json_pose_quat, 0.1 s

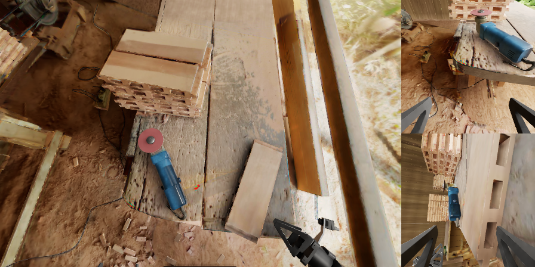R 560 -244 74, 66 70 -27, -2 -35 -94, 76. L 450 221 75, 93 -2 -37, -2 -100 1, 99. Camera 645 -11 634, 35 0 -94, 0 -100 0
{"right": {"position": [0.560, -0.244, 0.074], "rotation": [0.531, -0.770, 0.211, -0.285], "gripper": 0.076}, "left": {"position": [0.450, 0.221, 0.075], "rotation": [0.010, 0.828, -0.007, 0.561], "gripper": 0.099}}

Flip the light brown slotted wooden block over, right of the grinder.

{"right": {"position": [0.598, -0.264, 0.071], "rotation": [0.559, -0.753, 0.244, -0.247], "gripper": 0.077}, "left": {"position": [0.451, 0.221, 0.077]}}
